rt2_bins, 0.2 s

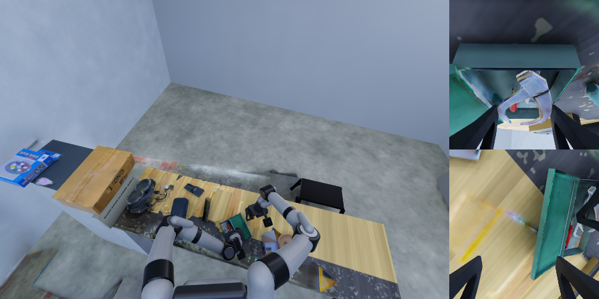R 405 -206 93, -14 30 -94, -39 86 34, 70. L 334 -77 39, 49 20 -85, -37 93 1, 49. Camera -70 -44 1184, 68 -2 -73, -4 -100 -2

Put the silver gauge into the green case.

0 128 128 128 128 128 128 54 128 128 126 128 128 128 130
